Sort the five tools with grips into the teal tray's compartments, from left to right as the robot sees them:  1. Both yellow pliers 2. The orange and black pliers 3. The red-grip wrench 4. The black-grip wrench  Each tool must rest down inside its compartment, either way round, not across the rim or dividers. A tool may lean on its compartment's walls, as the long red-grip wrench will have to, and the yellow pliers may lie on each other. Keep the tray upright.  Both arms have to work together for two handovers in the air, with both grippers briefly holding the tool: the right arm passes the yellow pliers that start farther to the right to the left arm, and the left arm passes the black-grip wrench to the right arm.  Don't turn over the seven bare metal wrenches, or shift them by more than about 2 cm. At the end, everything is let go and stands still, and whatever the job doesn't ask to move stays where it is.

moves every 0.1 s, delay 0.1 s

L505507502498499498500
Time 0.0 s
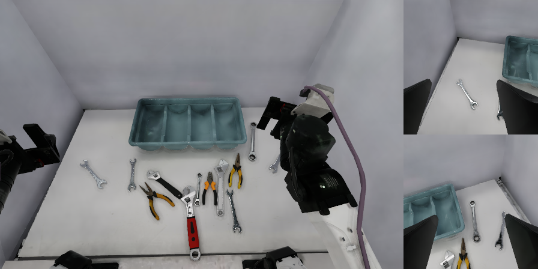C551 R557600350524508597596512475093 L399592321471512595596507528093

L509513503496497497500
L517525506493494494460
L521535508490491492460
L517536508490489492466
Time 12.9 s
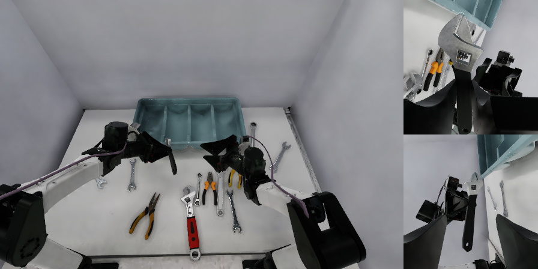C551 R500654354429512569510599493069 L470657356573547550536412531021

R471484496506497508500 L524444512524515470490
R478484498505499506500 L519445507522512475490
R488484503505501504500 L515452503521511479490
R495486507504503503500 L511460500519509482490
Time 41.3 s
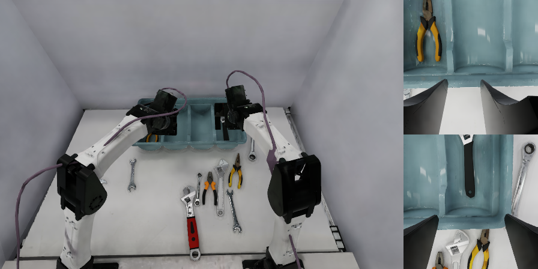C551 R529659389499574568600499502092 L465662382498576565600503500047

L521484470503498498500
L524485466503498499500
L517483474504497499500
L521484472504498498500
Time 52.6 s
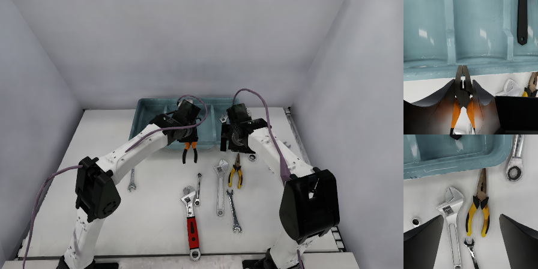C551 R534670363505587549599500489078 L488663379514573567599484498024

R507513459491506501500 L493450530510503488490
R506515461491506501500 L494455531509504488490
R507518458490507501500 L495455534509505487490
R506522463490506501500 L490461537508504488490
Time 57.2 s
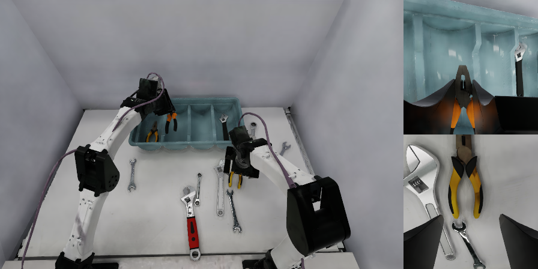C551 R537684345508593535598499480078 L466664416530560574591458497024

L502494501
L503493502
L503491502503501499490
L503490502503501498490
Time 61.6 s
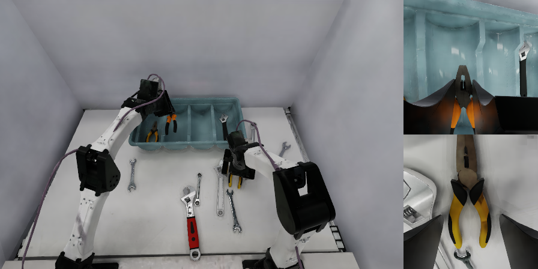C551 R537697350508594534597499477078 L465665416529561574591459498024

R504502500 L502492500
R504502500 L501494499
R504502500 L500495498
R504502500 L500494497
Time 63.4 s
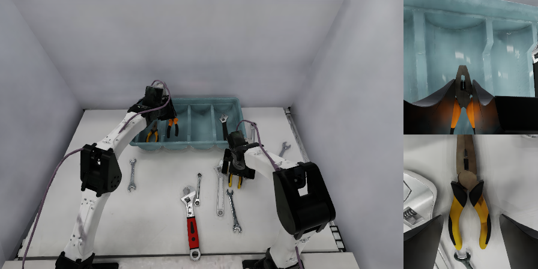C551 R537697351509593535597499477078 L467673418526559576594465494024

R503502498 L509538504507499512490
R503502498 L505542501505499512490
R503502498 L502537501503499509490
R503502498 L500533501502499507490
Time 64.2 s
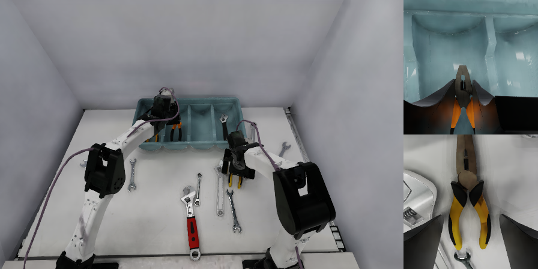C551 R537697351509593535597499477073 L470681420522553582597476490024

R503502497499500498460 L501527495497499503512
R502503496498500499460 L500528494496499504500
R502503496498500499460 L499531492494499504500
R502502496498500499460 L499532491494499505500
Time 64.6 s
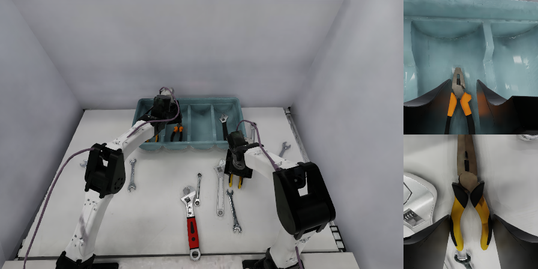C551 R537697351509593536597499476057 L471680422522550584596475489036

R502502496 L499532491494499505500
R502494496 L499523489494499505500
R502485496 L499515488493499505500
R502467496 L500496485493499505500
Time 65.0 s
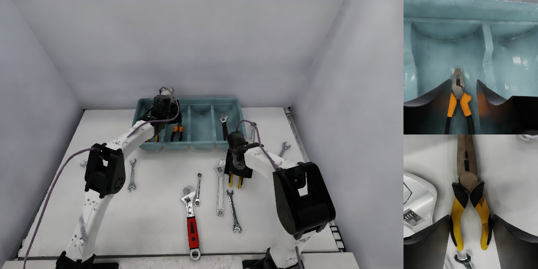C551 R537697351509593536597499476057 L471680422522550584596475489036

R502448497 L500477483493499505500
R500430500 L501459483494499504500
R498416505503499501490 L502446482496499504500
R498412503505499502490 L500448477495499504500
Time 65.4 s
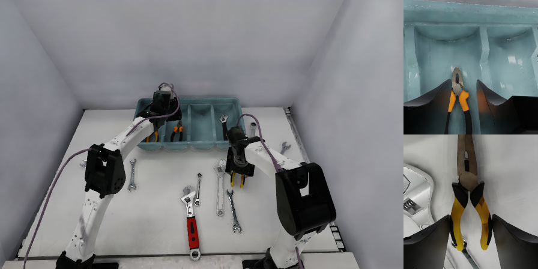C551 R538689350512594531597495476057 L471672421522551583596476489036

R499415498503499503490 L497455471494499504500
R498428492502498508490 L496464469492499500500
R495437493502497514490 L496469470491499496500
R487442495505496523490 L499470476492500489540
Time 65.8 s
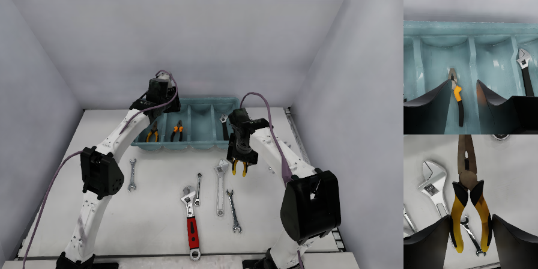C551 R538671352511594532597497476057 L471657418522551583596475489036

R479440497507494528490 L501472479492500484540
R467442497508492532490 L501475474491501479535
R459443497508491534490 L495478469491501477508
R454446497508490535490 L491483462490501474505
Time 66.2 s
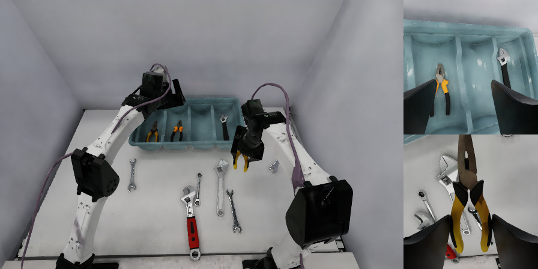C551 R536662352493594533595516474057 L472648413531550581592462489079

R451448497508491536490 L492481461493501471500
R448448499510492537490 L495482461495501468500
R446448501511492538490 L497485460496502467500
R445450501512493539490 L497490461497502467500
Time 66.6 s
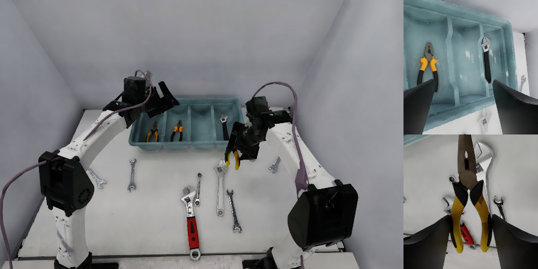C551 R526656352469589533589540478057 L467644401542547578579440493082

R445454499511492539490 L498493461497502467500
R444457499510492539490 L497495461497502466500
R443455500511492540490 L497496461497503466500
R442453500513491540490 L497497461497503466500
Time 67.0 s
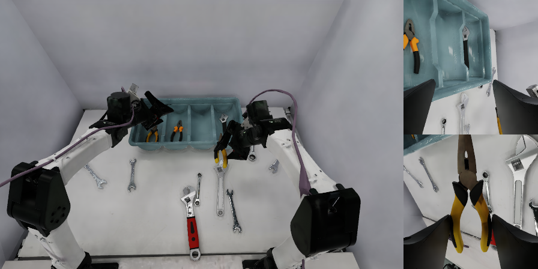C551 R516654352446577535575563478057 L464644389554535576558419496082

R441451499514490541490 L497498461497503467500
R441449498515490541490 L498499460497503467500
R443447499516490541490 L497500460497503467500
R444446498516489541490 L498500463497503469500
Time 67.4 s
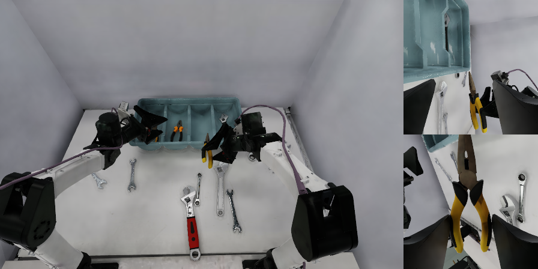C551 R503656353428558537554581479057 L462647377563520575532405498082

R446445498517489541490 L498499466498502471500
R449447498517488539490 L503498471499502477500
R455454497516488535490 L506497475499502483500
R466460495514489527490 L507497482499501488500
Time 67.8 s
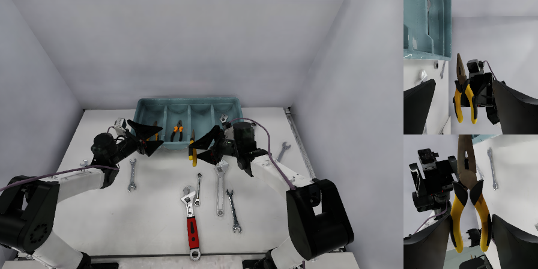C551 R490653354414531540527595484057 L461648368567505574508400500082

R475464493513490521490 L509500488499501493500
R481466492513491517490 L512504491497501496500
R483471491513491514490 L512508494496500498500
R484479489511491511490 L511512496495500499500
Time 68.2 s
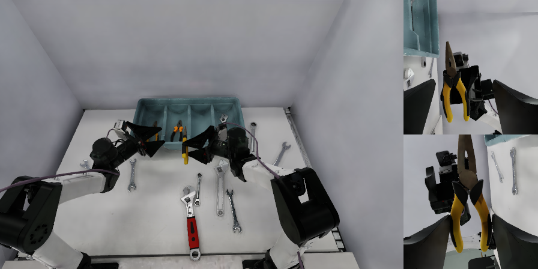C551 R484651356410516541512599488057 L463645365568497573500400496082

R486483488510491509490 L509513497495499500500
R487483489509492508490 L508514499494499500500
R487483489509492507490 L509515499494498500500
R487484490509492507490 L509515500494498500500
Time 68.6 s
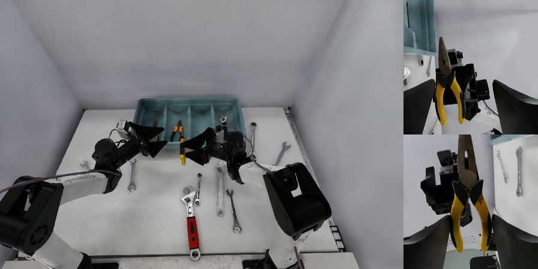C551 R481653355409510540507599490057 L465644364569496572499400496082

R489483490509492506490 L507515500494498501500
R491481490509493505490 L505515501494499501500
R493480490508493505490 L503516501494499501500
R493479490509493504490 L503515501494499500500
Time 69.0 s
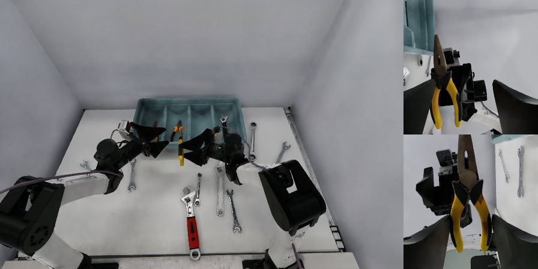C551 R480654355408508539505599490057 L467644364569496573499400496082

R493479490508493504490 L503515501494499501500
R493481490508493504490 L503515501494499501500
R493481490508493503490 L503515501494499501500
R493481490508493503490 L503515501494499501500
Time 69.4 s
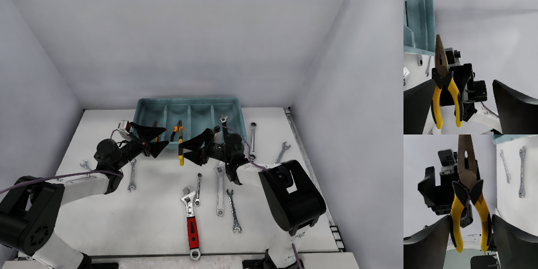C551 R480654355408507539504600491057 L467644364569496573499400496082

R493482490507493503490 L503515501494499501500
R493482490507493503490 L502515501494499501500
R493481490507493503490 L502515501494499501500
R493482490507493503490 L502515501494499501500
R493481490507493503490 L503515501494499501500
R493482490507493503490 L503515501494499501500
R493482490507493503490 L503515500494499501500
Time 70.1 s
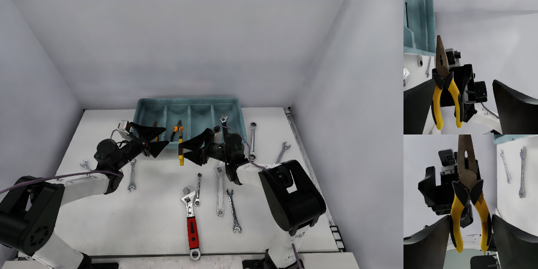C551 R480653355408507539504600491057 L466644364568496573499400496082

R500500500500500500490 L500500500500500500500
hold
hold
R498494498502498501490
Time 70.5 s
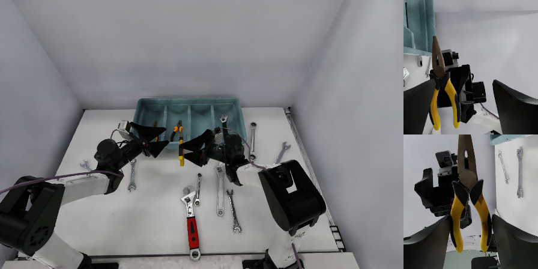C551 R480656355409509540505599489057 L467644364568496573499400496082

R497489497504497502490
R497487497504497502490
R497488497504497502490
R497488497504497502490 L501510501497500500500
R497488498504497502490 L501518502495500500500
R497488498504497502490 L502533503491501499500
R497488498504497502490 L503548505487502499500
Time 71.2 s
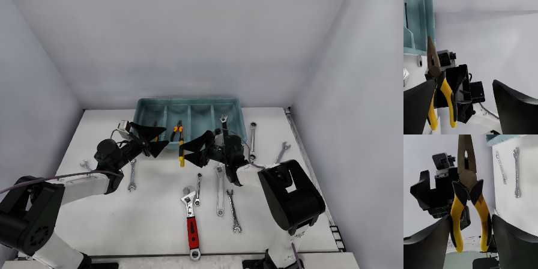C551 R480657355409510541505599487057 L467644364568496573499400495082

R497487498504497502490 L503550504486502500500
R497488498504497502490 L511545501486502500500
R498488498504497502490 L517534498488503499500
R498488498504497502490 L516526498491502499500
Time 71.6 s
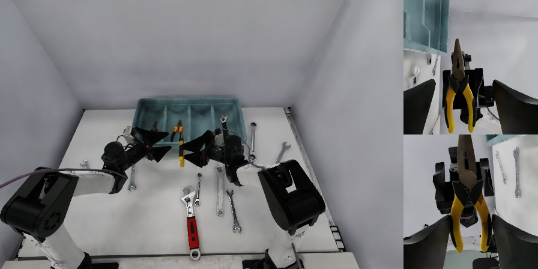C551 R480657355409510541505599487057 L468655366569503573498400506082

R498488498504497502490 L519520500492501499500
R497488498504497502490 L517512502495500499500
R497488498504497502490 L513506504497499499500
R497488498504497502490 L513509503497499500500
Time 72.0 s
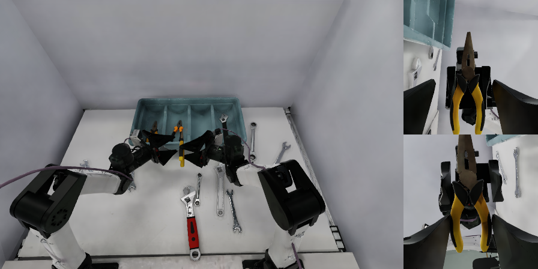C551 R480657355409510541505599487057 L474658365571506570497401510082

R498488499504497502490 L511512503496498501500
R498488499504497502490 L511512503496498501500
R498488499504498502490 L509512503496499501500
R497488499504498502490 L508513503495499501500
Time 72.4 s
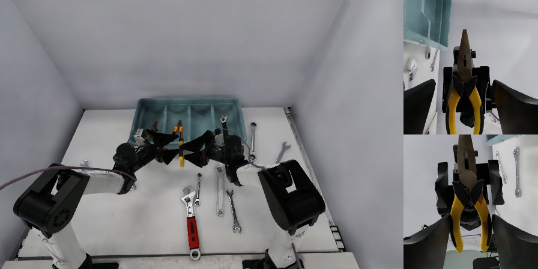C551 R480656355409510540505599487057 L477657365571504570497400509082

R497488499504498502490 L508515504495499501500
R498488499505498502490 L510516503495499501500
R498488499505498501490 L511516502495499502500
R498488499505498501490 L508516502495499502460
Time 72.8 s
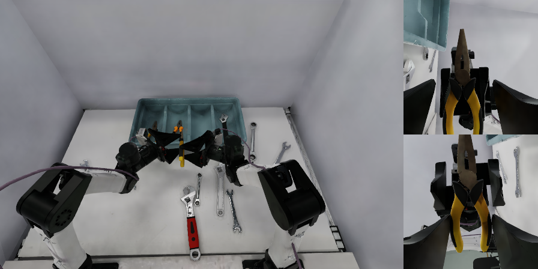C551 R480656355409510540505599487057 L479657366571504570496400509082

R498489499504498501490 L504515502495499502460
R498489499504498501490 L501516503494499502460
R498489499504498501490 L501517502494499502460
R498489499504498501490 L501515502495499501460
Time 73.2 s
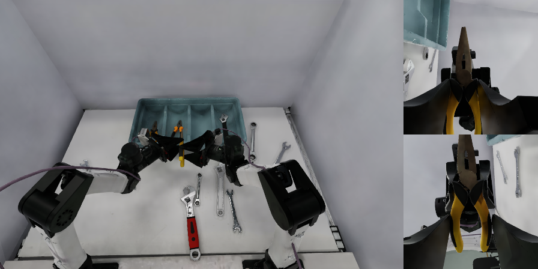C551 R480656355409510540505599487057 L481657366571504570497400509040

R498489499504498501490 L501515502495499502461
R498489499504498501490 L501515502495499502461
R498489499504498501490 L501515502495499502490
R498490499504498501490 L501515502495499502490
R498490499504498501490 L501516502495499502490
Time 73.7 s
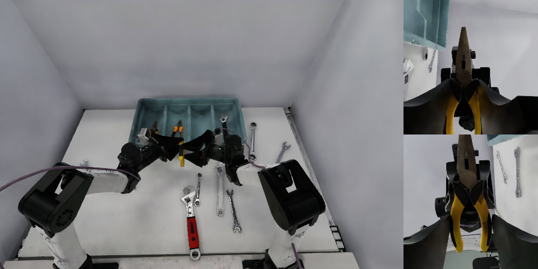C551 R480656356409510540505599488057 L481657366571504571496400509040

R498491498503498502490 L501516501495499502490
R498492498503498502490 L501517501495499502490
R498492498503499502490 L501517500495500502490
R498492498503499502490 L501517500495500502490
R498492498503498502490 L501517500495500502490
R498492498503498502490 L501517500495500502490
R498492498503498502490 L501517500495500502490
R498491497504498502490 L500516500495499502490
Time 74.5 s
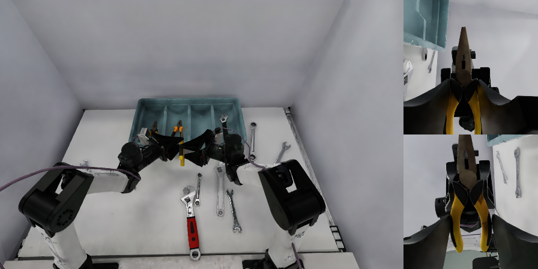C551 R481656356409510540506599487057 L481657366571504571496401509040

R497490497504498502490 L500515500496499502490
R497490497504498502490 L499513500496499502490
R497490497504498502490 L499513500496499502490
R497489497504498502490 L499513500496499502490
